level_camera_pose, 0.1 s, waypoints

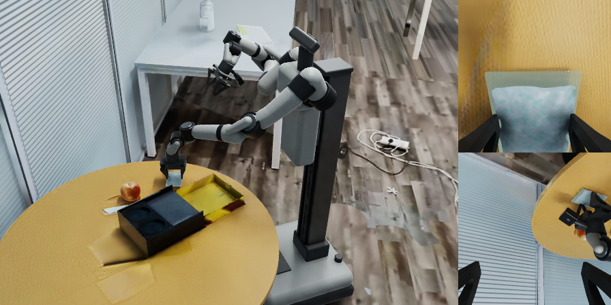R -73 927 1847, -54 83 -17, 31 1 -95, 89. L -230 1219 1601, 2 100 0, 100 -2 -2, 57. Camera 1239, 0 56 83, 100 0 0
R482732712446583483531501405089 L443805650502600500600498498057

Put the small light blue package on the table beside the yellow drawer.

L442806651500600501600500497017
